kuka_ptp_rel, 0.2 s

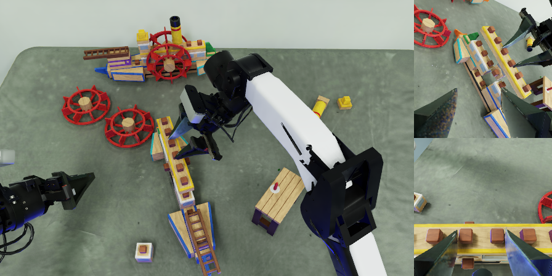R joints 30 138 137 -75 -48 -74, 386 56 149, -25 71 -66, 95 33 0, 45. L joints 0 48 41 -28 31 -18, 275 212 208, 69 -51 -51, -20 -81 54, 43. Camera 5 -8 708, 58 0 -81, 1 -100 0

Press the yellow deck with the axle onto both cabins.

R: PTP_REL {A1 0.01, A2 -0.29, A3 -1.39, A4 1.17, A5 0.00, A6 0.03}
R: GRIP(0.0)
L: GRIP(43.5)
